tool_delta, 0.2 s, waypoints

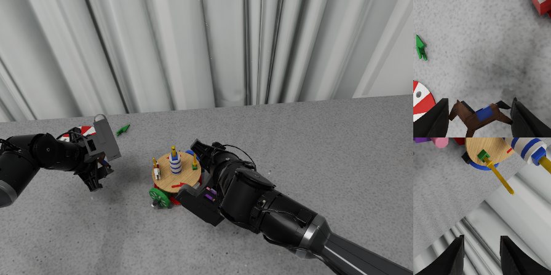R 27 482 371, -8 61 79, -78 -53 32, 30. L -247 563 423, 19 82 54, 42 42 -80, 50. Camera 654, 0 75 66, 100 0 0

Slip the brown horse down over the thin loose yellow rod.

R506515492500520540499 L497431468543504496458
